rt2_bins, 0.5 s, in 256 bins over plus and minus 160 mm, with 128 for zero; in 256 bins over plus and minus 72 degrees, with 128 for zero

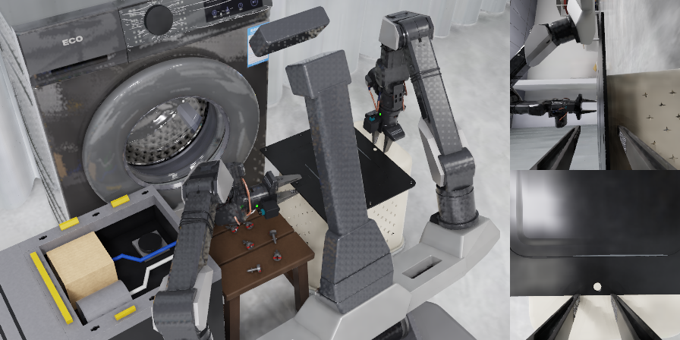R 301 -443 377, 6 -1 -100, 100 -3 6, 33. L 311 -159 372, -18 -98 -2, 5 1 -100, 41. Camera -581 575 1467, 61 -42 -67, -56 -83 0

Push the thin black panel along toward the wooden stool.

0 126 148 133 128 128 128 164 128 128 128 128 128 128 139
